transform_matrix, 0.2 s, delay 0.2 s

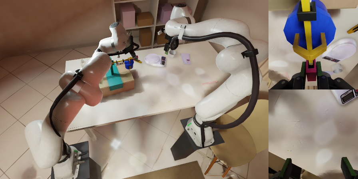R 521 -395 336, 0 0 -100, 57 -82 0, 85. L 581 -134 271, 3 -42 -91, 100 7 0, 17. Camera -306 84 1084, 57 -13 -81, -23 -97 0
right matrix: 0.819 0.574 -0.002 0.521 0.574 -0.819 0.000 -0.395 -0.002 -0.001 -1.000 0.336; gripper: 0.085
left matrix: -0.065 0.998 0.028 0.581 0.905 0.070 -0.419 -0.134 -0.420 -0.002 -0.907 0.271; gripper: 0.017

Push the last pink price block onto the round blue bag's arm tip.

right matrix: 0.818 0.575 -0.002 0.521 0.575 -0.818 0.000 -0.395 -0.001 -0.002 -1.000 0.336
left matrix: -0.065 0.997 0.029 0.581 0.905 0.071 -0.419 -0.130 -0.420 0.000 -0.907 0.271; gripper: 0.000
